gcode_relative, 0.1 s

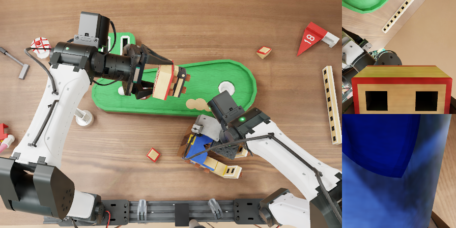R 194 -120 54, 3 10 -99, 91 -42 -1, 43. L 315 41 273, -1 -92 -38, 67 -29 68, 64. Camera 32 22 907, 28 1 -96, -1 -100 -1

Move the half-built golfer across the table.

T1 G91 G1 X-4.2 Y-3.9 Z1.4 A0.1 B-0.6 C-0.6 S30.3
T2 G91 G1 X-3.5 Y-2.6 Z-1.9 A0.2 B-3.3 C-2.2 S50.2
